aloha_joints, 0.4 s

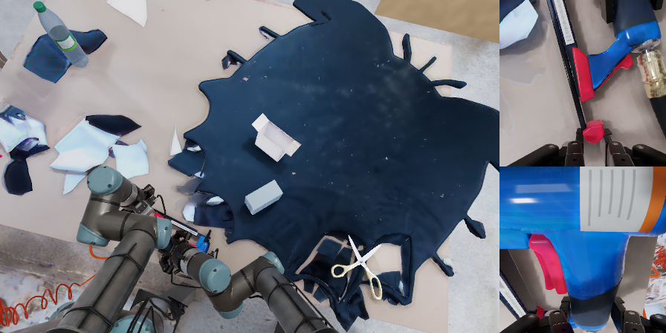R joints 141 -54 115 -187 -69 -25, 239 357 24, 7 66 -75, -99 12 1, 48. L joints 100 -88 138 -138 -94 -58, 331 480 17, -3 -8 -100, -93 36 -1, 21. Camera 274 149 1055, 30 4 -95, 34 -94 7
[1.751, -1.530, 2.404, -2.404, -1.649, -1.010, 0.25, 2.463, -0.949, 2.015, -3.272, -1.209, -0.433, 0.55]

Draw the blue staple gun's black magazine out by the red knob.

[1.831, -1.484, 2.350, -2.388, -1.642, -0.931, 0.00, 2.463, -0.949, 2.015, -3.273, -1.210, -0.432, 0.09]
